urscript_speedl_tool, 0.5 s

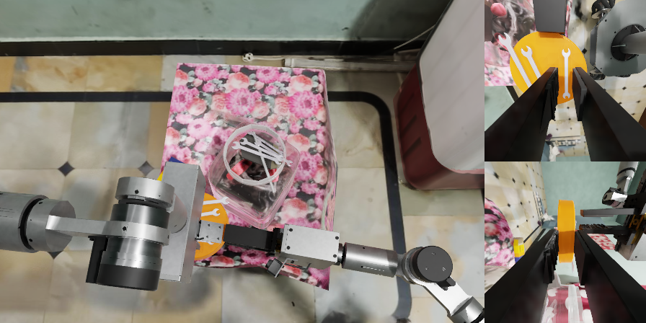R -34 700 100, -98 2 18, -1 -100 1, 19. L -98 662 94, 0 100 1, -12 1 -99, 17. Camera 917, -3 95 31, 100 3 0

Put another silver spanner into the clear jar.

speedl(in_tool([0.000, 0.000, 0.000, 0.00, 0.00, 0.00]), a=5) # right
rq_move(255) # right
speedl(in_tool([-0.002, -0.003, 0.027, 0.00, 0.00, 0.00]), a=5) # left
rq_move(201) # left
